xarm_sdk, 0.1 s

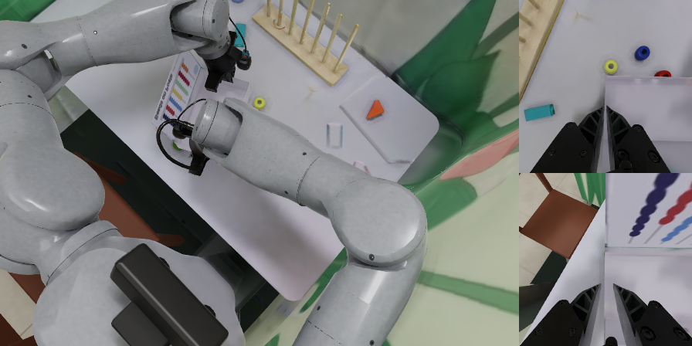R 210 232 94, -15 31 -94, 89 45 1, 17. L 380 305 81, 8 -16 -98, -90 -44 0, 3. Camera 157 -17 958, 13 12 -98, 70 -71 0
right.set_servo_cartesian([210.3, 231.7, 94.4, 179.5, -20.0, 116.8])
right.set_gripper_position(189)
left.set_servo_cartesian([380.3, 305.0, 81.5, 179.8, -10.2, -63.8])
left.set_gripper_position(35)

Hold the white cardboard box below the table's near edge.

right.set_servo_cartesian([207.2, 235.1, 84.6, 179.5, -20.0, 117.3])
right.set_gripper_position(116)
left.set_servo_cartesian([380.2, 304.9, 81.2, 179.8, -10.2, -63.8])
left.set_gripper_position(0)
